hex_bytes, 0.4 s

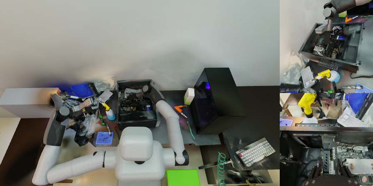R -118 1200 660, -73 67 -7, -9 1 100, 36. L -325 979 486, 51 69 52, 44 31 -84, 23. Camera 1346, 0 85 53, 100 0 0

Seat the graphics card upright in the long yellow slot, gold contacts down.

80180880B80480C804FFF800800800800800800AA7
